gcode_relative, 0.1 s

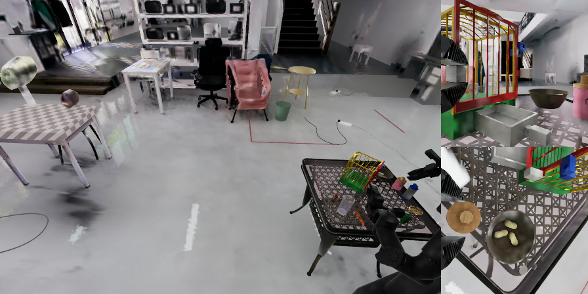R 402 -257 122, 50 27 -82, 48 -88 0, 44. L 414 40 100, 80 -60 0, 0 0 -100, 22. Camera -163 1197 1055, 77 -23 -59, -29 -96 0

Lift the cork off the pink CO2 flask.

T1 G91 G1 X-0.2 Y2.1 Z-1.3 A0.4 B0.0 C-0.3 S44.2
T2 G91 G1 X0.0 Y0.0 Z0.0 A0.0 B0.0 C0.0 S0.2
